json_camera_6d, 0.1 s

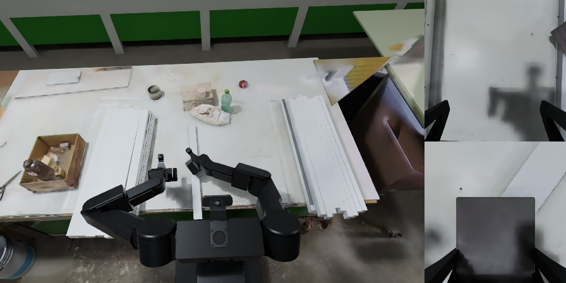R -96 144 1380, -26 25 93, 75 -56 35, 63. L -251 184 1260, -2 19 98, 100 -9 4, 97. Camera 1273, -2 -55 -84
{"right": {"position": [-0.096, 0.144, 1.380], "rotation": [-0.612, -0.789, 0.042, 0.748, -0.561, 0.354], "gripper": 0.063}, "left": {"position": [-0.251, 0.184, 1.260], "rotation": [-0.090, -0.978, 0.186, 0.996, -0.085, 0.036], "gripper": 0.097}}

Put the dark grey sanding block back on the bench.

{"right": {"position": [-0.061, 0.117, 1.373], "rotation": [-0.551, -0.834, 0.045, 0.801, -0.513, 0.309], "gripper": 0.021}, "left": {"position": [-0.251, 0.184, 1.260], "rotation": [-0.090, -0.979, 0.185, 0.996, -0.085, 0.036], "gripper": 0.097}}
